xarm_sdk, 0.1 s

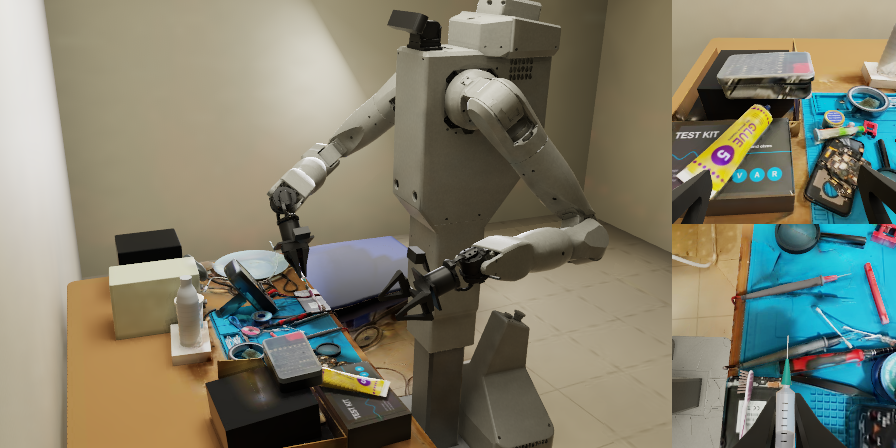R 468 66 122, -7 59 -80, 100 4 -6, 11. L 386 463 198, 95 -1 -33, 0 -100 1, 89. Camera 966 1697 884, -32 -88 -34, -94 34 0
right.set_servo_cartesian([468.0, 66.3, 121.5, -175.5, -36.3, 89.3])
right.set_gripper_position(108)
left.set_servo_cartesian([386.5, 462.7, 198.4, 178.5, -71.0, 1.2])
left.set_gripper_position(844)

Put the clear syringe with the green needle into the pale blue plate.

right.set_servo_cartesian([477.8, 36.4, 123.6, -175.0, -36.1, 86.9])
right.set_gripper_position(0)
